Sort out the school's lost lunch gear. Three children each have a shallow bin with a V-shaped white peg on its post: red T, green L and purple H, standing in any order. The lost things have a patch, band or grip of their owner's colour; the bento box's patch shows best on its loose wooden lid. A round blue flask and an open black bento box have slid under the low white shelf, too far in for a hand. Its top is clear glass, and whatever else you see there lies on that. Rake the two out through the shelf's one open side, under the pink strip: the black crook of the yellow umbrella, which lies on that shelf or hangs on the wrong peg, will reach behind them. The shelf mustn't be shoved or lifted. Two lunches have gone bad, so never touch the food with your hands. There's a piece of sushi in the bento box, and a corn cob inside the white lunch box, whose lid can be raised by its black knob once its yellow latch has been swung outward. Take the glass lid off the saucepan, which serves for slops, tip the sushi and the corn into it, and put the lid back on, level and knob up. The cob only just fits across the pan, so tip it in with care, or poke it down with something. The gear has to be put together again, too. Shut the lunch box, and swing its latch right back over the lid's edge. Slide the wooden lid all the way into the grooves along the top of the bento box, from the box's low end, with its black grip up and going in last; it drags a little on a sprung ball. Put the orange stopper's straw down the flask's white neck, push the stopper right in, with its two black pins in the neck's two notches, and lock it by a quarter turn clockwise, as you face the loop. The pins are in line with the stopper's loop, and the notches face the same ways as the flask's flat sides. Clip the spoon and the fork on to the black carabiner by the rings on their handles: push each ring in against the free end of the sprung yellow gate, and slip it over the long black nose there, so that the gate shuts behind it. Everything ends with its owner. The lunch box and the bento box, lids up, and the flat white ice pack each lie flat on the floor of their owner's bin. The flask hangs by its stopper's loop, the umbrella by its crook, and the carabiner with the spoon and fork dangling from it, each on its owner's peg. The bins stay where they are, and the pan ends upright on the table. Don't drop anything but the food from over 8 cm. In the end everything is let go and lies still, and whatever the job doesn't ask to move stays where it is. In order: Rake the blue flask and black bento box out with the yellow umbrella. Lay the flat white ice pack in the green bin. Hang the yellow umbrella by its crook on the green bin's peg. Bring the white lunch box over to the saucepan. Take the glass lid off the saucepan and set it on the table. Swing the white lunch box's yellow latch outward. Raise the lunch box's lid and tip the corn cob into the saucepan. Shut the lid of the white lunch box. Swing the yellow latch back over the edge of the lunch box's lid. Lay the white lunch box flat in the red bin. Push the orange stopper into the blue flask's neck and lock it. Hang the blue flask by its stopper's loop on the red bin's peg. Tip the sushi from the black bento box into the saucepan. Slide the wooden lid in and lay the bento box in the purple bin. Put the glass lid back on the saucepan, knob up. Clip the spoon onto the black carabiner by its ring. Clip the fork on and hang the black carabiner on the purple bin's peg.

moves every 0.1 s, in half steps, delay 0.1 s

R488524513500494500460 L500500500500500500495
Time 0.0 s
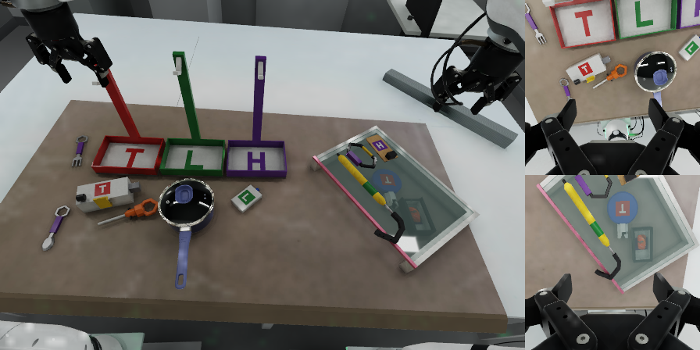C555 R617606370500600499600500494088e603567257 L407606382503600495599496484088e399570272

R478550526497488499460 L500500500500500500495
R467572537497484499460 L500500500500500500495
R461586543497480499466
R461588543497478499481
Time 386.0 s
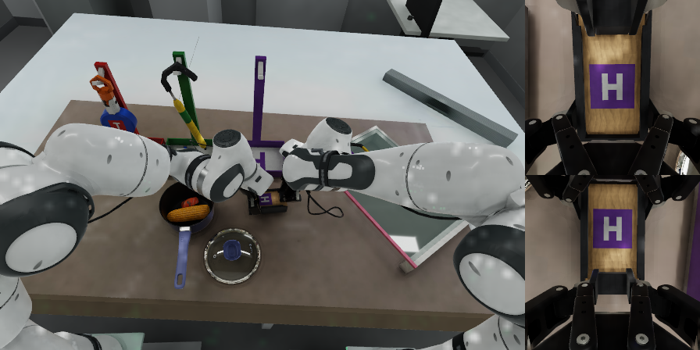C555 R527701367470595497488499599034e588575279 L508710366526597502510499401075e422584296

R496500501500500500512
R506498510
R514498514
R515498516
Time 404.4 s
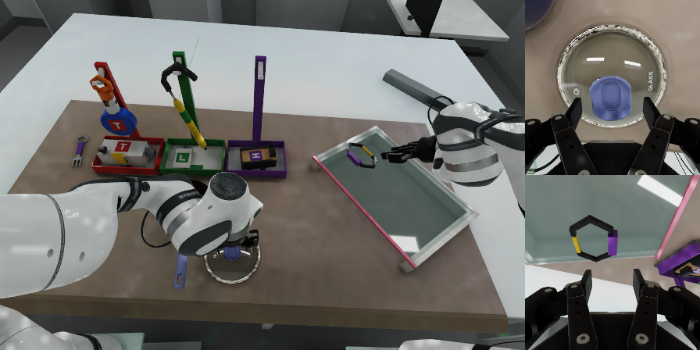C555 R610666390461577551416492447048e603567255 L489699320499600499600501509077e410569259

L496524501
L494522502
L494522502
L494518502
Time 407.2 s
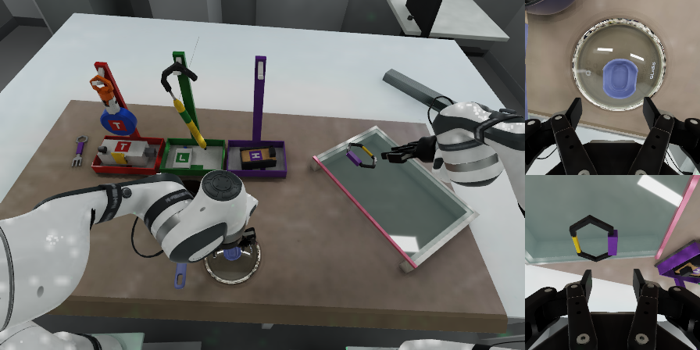C555 R610666390461577551416492447048e603567255 L486689315498600501598501521077e405569247

L480478450497488497500
L483478453497490497500
L487480456497490497500
L489480461497492497500
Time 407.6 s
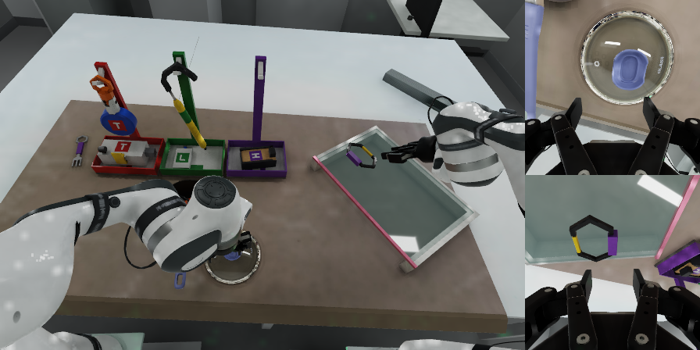C555 R610666390461577551416492447048e603567255 L484687311498600501596501527077e402569242

L491482461497492497500
L490480459496492495500
L491482461496494495500
L492484464496496495500
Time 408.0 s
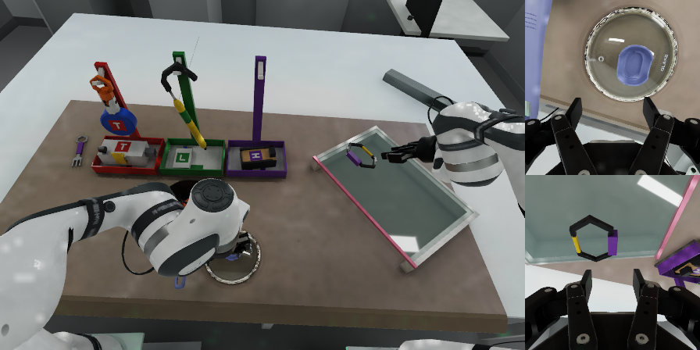C555 R610666390461577551416492447048e603567255 L483686309498600501595501530077e401569239

L493484471
L495486472
L496486474
L496486474
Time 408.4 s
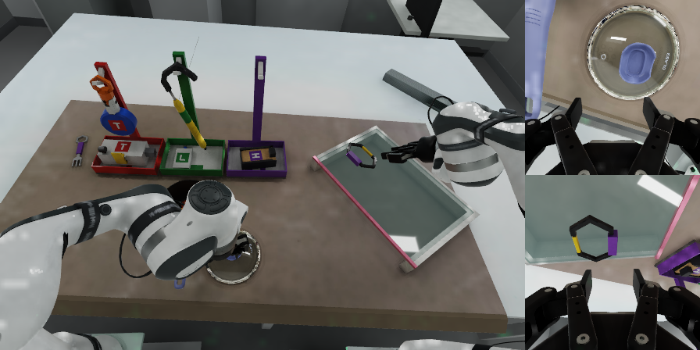C555 R610666390461577551416492447048e603567255 L482686308498600501595501531077e400570238

L496486480
L495490487
L496494495
hold
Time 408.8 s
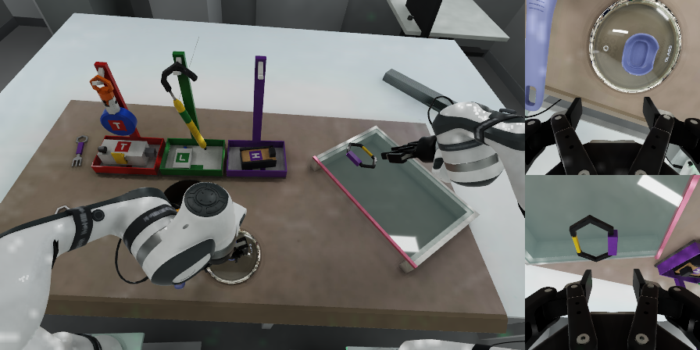C555 R610666390461577551416492447048e603567255 L482684305500600500595500533077e398570235

hold
L501504504
L503504503
L504504500
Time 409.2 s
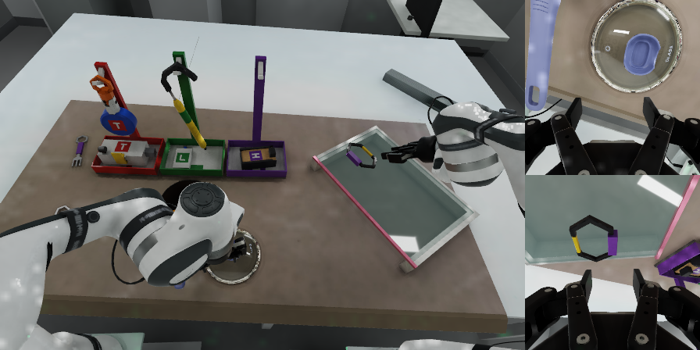C555 R610666390461577551416492447048e603567255 L481684305500600500595500532077e397570234

L504504500
L504504500
L504504500
L504504500
L504504500
L504504500
L504502500
L505502502
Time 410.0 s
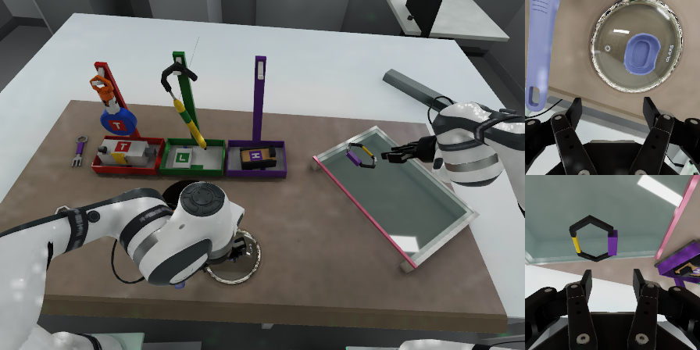C555 R610666390461577551416492447048e603567255 L481684305500600500595500532077e398570234

L505500502
L505498502
L506496504
L506496504
L505496502
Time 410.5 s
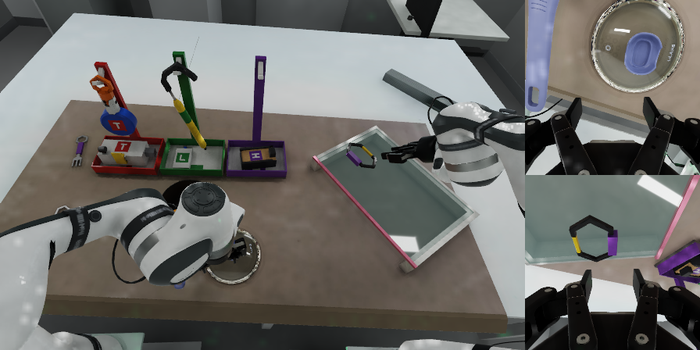C555 R610666390461577551416492447048e603567255 L482685305500600499595500532077e398570235

L503498503
hold
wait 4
L504502511503484501500
L509504522503468501500
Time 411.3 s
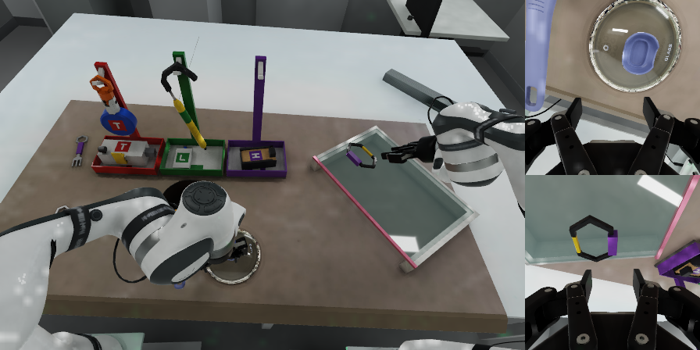C555 R610666390461577551416492447048e603567255 L482684305500600499595500532077e398570235

L515508533501454502500
L517510538501448502500
L518512540499446503500
L520512539499446503500
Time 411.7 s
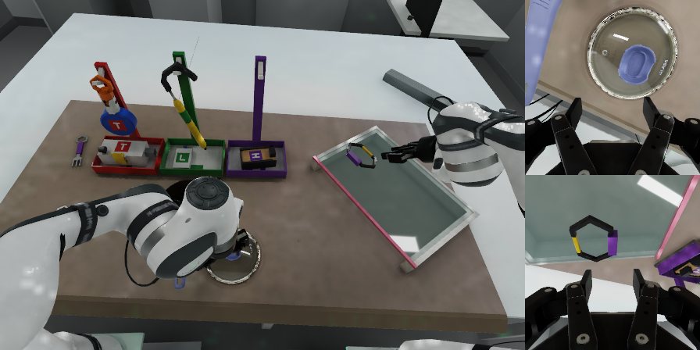C555 R610666390461577551416492447048e603567255 L484685309501600500587499550077e401570237

L518510540501446502500
L519510542501446504500
L515510543501446504500
L515510543502446506500
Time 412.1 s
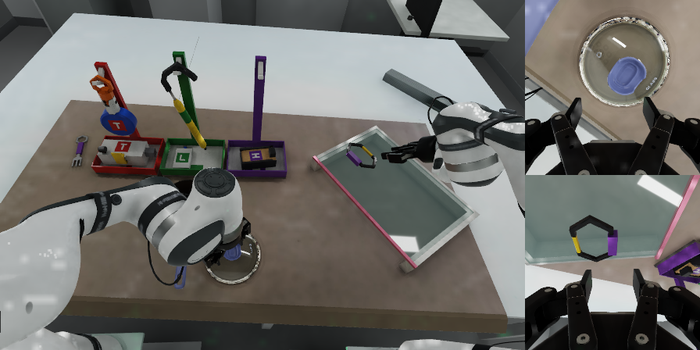C555 R610666390461577551416492447048e603567255 L487686314502600499571500571077e406569243

L513514542502448506500
L514518540502452506500
L507536529502466506500
L504548520504478505500
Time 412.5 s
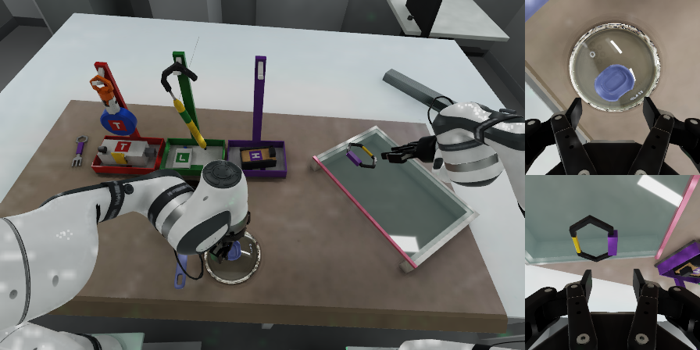C555 R610666390461577551416492447048e603567255 L490688319502600499551500586077e409569249

L500542511504488505500
L496544506504494505500
L493540503504496505500
L489540504504496505500
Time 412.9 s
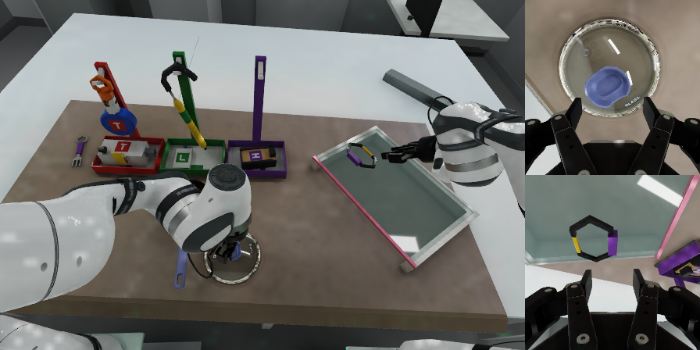C555 R610666390461577551416492447048e603567255 L491694321502600498546501589077e411569255

L486534503504496505500
L484532504504496505500
L484528502506498504500
L484528502507498506500
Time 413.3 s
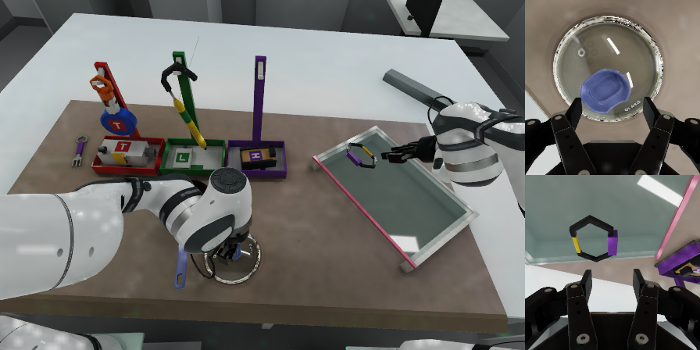C555 R610666390461577551416492447048e603567255 L492698321502600497546501589077e412569259

L483528500507498506500
L485526500507498506500
L485528500504498505500
L485528500504498505500
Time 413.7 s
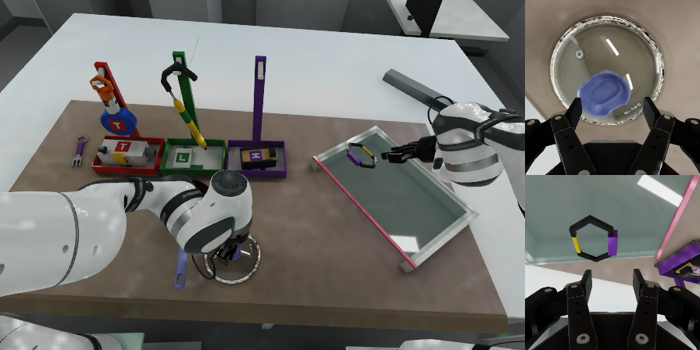C555 R610666390461577551416492447048e603567255 L492699321502600498546501589077e413570260

L485528500504496505500
L485528500504496505500
L485528500
L485528500
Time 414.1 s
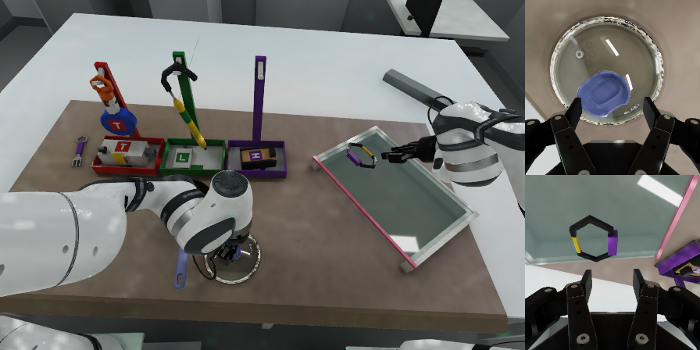C555 R610666390461577551416492447048e603567255 L492699321501600499546501589077e413570260

L485528500
L485528500
L485528500
L494514500501500502500
L503500501
L501474502
L501448502
L497428499
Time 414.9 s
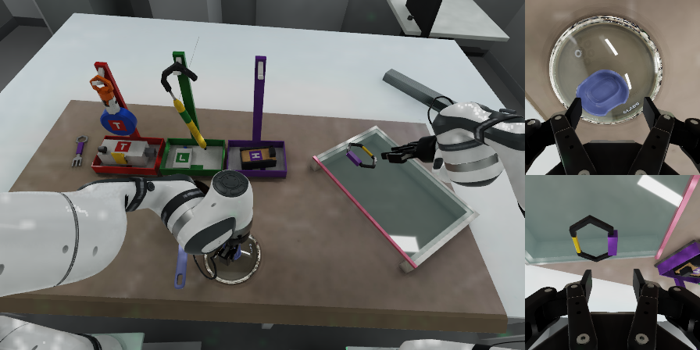C555 R610666390461577551416492447048e603567255 L493699322502600499545500589077e413570260

L491416499
L483422505
L477434512
L474450536
